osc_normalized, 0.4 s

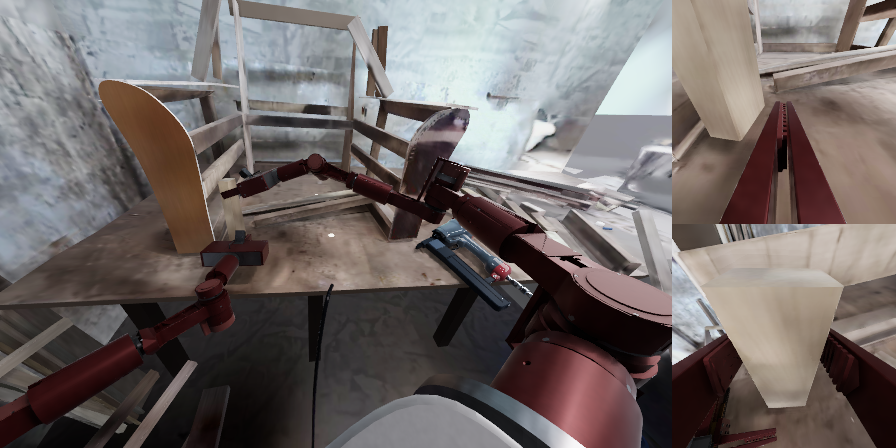R 801 -147 206, 55 75 -38, 76 -63 -15, 53. L 731 -159 60, 83 -49 -26, -50 -86 0, 0. Base. Head -36 33. Camera 86 -31 508, 67 -52 -53, -58 -81 6

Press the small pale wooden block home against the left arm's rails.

[0.006, -0.002, -0.063, 0.000, 0.006, -0.002, 0.75, 0.084, 0.026, 0.002, -0.003, 0.001, 0.003, 1.00, 0.000, 0.000, 0.000, 0.000, 0.000]
